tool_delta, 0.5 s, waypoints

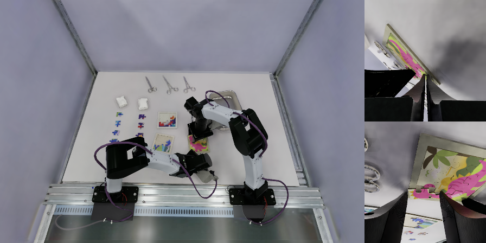R 53 925 464, 0 100 -1, 34 -1 -94, 46. L 54 928 379, 34 74 57, -59 65 -49, 0. Camera 942, 0 86 52, 100 0 0

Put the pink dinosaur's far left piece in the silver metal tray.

R500500502499500499481 L501506502497501500500
